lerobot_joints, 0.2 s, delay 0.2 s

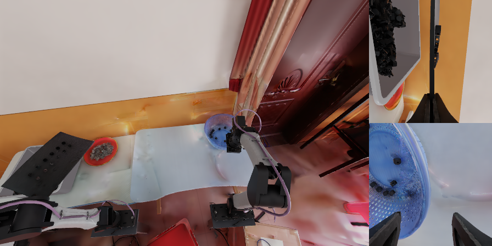R joints -7 85 62 -51 0 90, 311 -327 202, 28 -3 -96, -95 11 -28, 50. L joints 103 106 52 -20 85 -15, 92 630 213, 96 25 -9, 9 1 100, 2. Camera -91 -40 944, 62 -4 -79, -6 -100 0
{"right_j1.pos": -6.8, "right_j2.pos": 84.6, "right_j3.pos": 62.1, "right_j4.pos": -51.3, "right_j5.pos": -0.1, "right_j6.pos": 89.8, "right_grip.pos": 55, "left_j1.pos": 102.9, "left_j2.pos": 106.2, "left_j3.pos": 51.9, "left_j4.pos": -20.3, "left_j5.pos": 84.9, "left_j6.pos": -14.6, "left_grip.pos": 2}

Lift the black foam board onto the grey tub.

{"right_j1.pos": -6.8, "right_j2.pos": 84.6, "right_j3.pos": 62.1, "right_j4.pos": -51.3, "right_j5.pos": -0.1, "right_j6.pos": 89.8, "right_grip.pos": 56, "left_j1.pos": 101.0, "left_j2.pos": 115.7, "left_j3.pos": 57.6, "left_j4.pos": 7.6, "left_j5.pos": 85.0, "left_j6.pos": -39.6, "left_grip.pos": 0}
